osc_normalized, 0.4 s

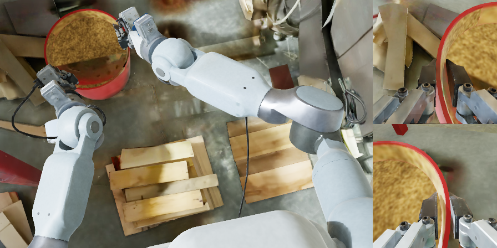R 684 122 202, 66 42 -62, 44 -89 -13, 13. L 588 314 203, 73 27 -62, 44 -89 12, 12. Camera 111 43 1440, 20 -4 -98, -20 -98 0

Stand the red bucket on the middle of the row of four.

[0.001, -0.001, -0.002, 0.000, 0.000, 0.000, 1.00, -0.003, 0.001, -0.005, -0.001, 0.004, 0.001, 1.00]
